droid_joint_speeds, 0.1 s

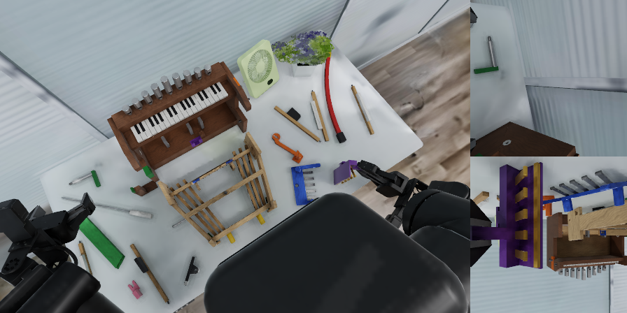R joints 53 -25 -32 -81 91 -46 -64, 137 -420 83, 92 40 0, 0 0 100, 14. L joints 2 12 15 -133 -22 73 -53, 462 335 213, 78 -22 -59, -26 -96 1, 107. Camera 163 28 848, 26 -16 -95, -52 -85 0

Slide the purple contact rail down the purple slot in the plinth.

[0.38, 0.02, -0.31, -0.53, -0.37, -0.13, 0.31, 1.00, 0.48, 0.19, 0.14, -0.21, 0.14, -0.31, -0.34, 0.38]
